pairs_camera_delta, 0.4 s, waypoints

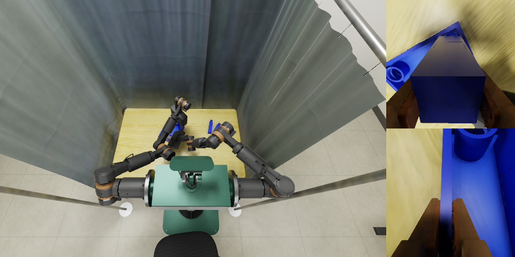R -190 96 1322, -62 13 77, 37 -82 44, 6. L -102 -43 1283, -2 48 88, 65 68 -35, 29. Camera 1233, 1 -48 -88

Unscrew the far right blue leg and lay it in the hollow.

R: position x=-3 y=+4 z=-2 rotation rx=-0.4 ry=-0.5 rz=-0.1 grip=-6 | L: position x=-6 y=-25 z=-34 rotation rx=-1.2 ry=+4.9 rz=+2.5 grip=-11
